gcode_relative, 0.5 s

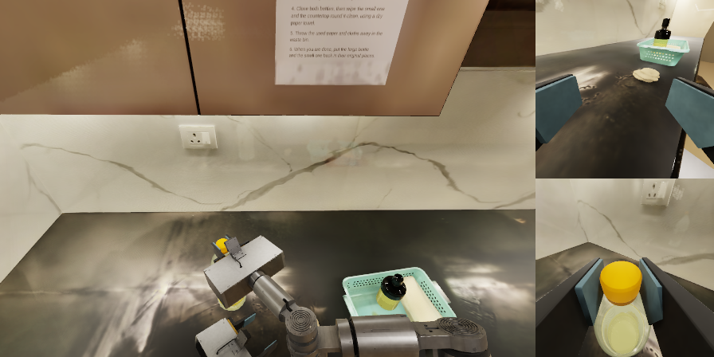R 468 112 280, 76 59 -27, 61 -79 1, 31. L 355 19 68, 62 -74 -26, -77 -64 0, 82. Base. Camera 69 1 794, 79 0 -61, 0 -100 0

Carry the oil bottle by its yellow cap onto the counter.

T1 G91 G1 X0.9 Y-0.1 Z-16.4 A-0.3 B-0.3 C0.1 S0.0
